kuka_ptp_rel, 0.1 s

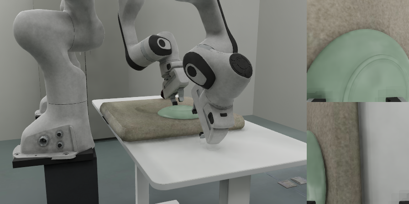R joints -57 29 38 -141 37 137 -8, 405 -271 60, -6 71 -70, -1 -70 -71, 77. L joints -28 21 -11 -136 -71 165 73, 410 -64 92, 6 -43 -90, 2 -90 44, 56. Camera 18 -1091 302, 27 94 -19, 96 -27 -1

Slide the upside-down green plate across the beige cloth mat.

R: GRIP(78.0)
L: PTP_REL {A1 -0.42, A2 0.33, A3 -0.06, A4 0.47, A5 -0.09, A6 0.26, A7 -0.46}
L: GRIP(55.9)
